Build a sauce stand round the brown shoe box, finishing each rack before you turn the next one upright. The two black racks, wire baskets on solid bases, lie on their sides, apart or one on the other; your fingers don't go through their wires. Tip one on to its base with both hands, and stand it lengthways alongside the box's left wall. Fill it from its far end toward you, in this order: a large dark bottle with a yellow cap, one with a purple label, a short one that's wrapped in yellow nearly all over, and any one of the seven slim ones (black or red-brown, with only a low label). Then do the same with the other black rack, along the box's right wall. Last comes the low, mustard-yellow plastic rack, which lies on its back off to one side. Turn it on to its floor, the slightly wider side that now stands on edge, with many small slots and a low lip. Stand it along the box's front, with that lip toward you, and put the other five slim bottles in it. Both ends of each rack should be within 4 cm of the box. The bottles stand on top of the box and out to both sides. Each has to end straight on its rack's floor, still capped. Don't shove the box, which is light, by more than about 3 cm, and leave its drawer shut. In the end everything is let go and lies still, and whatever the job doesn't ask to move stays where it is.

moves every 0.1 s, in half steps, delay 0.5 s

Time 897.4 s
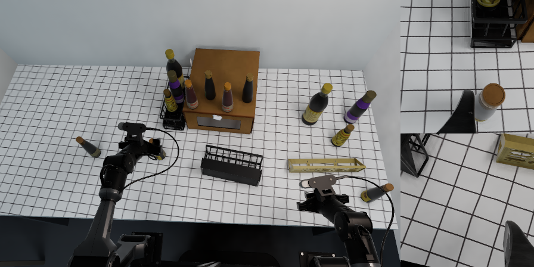C564 R563715295489586549599503517024 L431705344510573567599501484068

L495524490494498503500
L495524492
L493522495496496502500
L494518497
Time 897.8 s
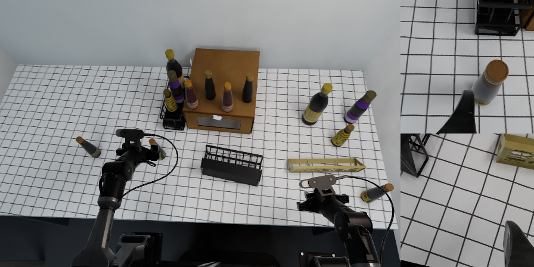C564 R563715295489586549599503517024 L429706339508575566599501487068

L496512498
L498508500
L500506500
L500504500
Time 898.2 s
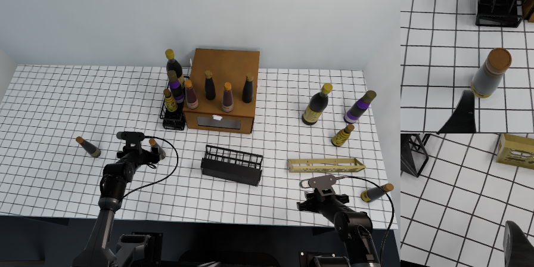C564 R563715295489586549599503517024 L429709338507577564599501488068

L500504500
hold
hold
hold
